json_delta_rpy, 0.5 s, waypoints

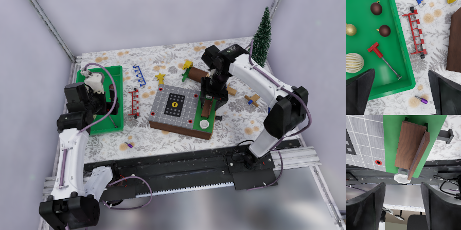R 220 -137 179, -4 17 -99, -21 -97 -16, 57. L 272 286 198, 77 -20 -61, -23 -97 3, 85. Camera -167 44 881, 46 -3 -89, -11 -99 -2

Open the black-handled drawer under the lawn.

{"right": {"position": {"x": -5.8, "y": -54.9, "z": -6.9}, "rotation": {"roll": -2.9, "pitch": -19.7, "yaw": 42.0}, "grip": 0.52}, "left": {"position": {"x": 0.1, "y": 0.0, "z": 0.1}}}
